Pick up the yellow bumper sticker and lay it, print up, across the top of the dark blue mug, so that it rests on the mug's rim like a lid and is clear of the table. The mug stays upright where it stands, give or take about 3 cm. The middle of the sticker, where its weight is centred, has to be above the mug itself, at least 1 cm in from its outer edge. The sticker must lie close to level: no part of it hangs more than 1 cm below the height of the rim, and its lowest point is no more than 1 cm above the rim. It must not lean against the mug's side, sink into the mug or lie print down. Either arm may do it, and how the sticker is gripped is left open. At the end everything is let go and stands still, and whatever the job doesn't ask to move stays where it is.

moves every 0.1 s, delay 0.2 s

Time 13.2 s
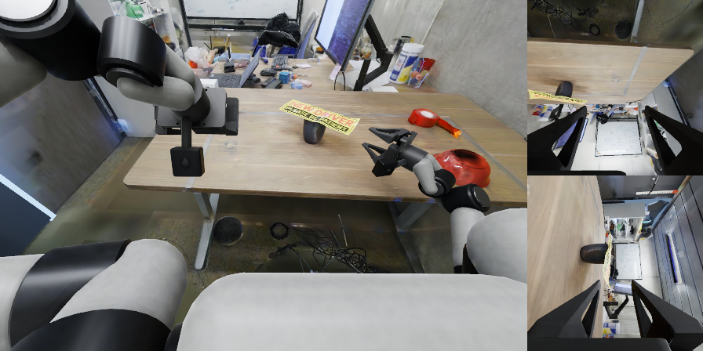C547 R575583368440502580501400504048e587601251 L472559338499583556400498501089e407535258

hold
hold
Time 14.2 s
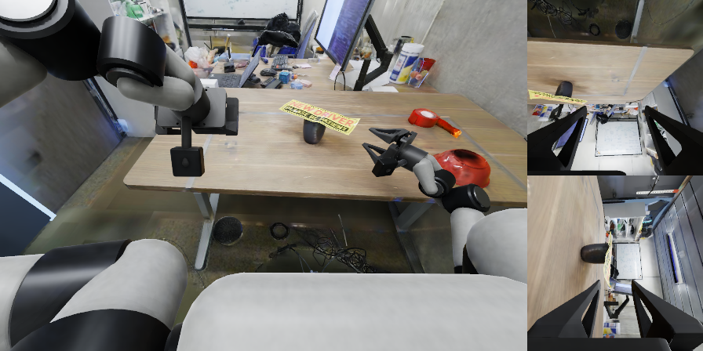C547 R575583368440502580501400504048e587601251 L472559338499583556400498501089e407535258

hold
hold
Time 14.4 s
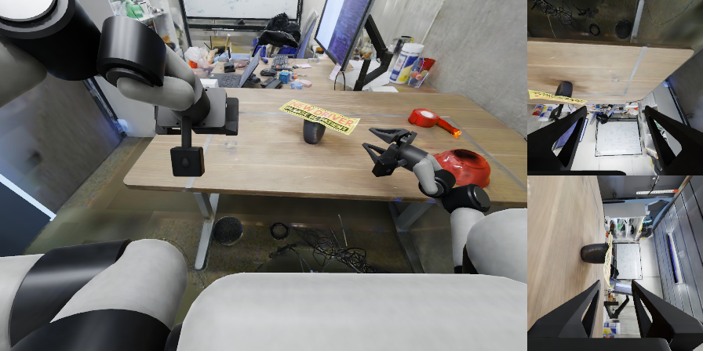C547 R575583368440502580501400504048e587601251 L472559338499583556400498501089e407535258

done
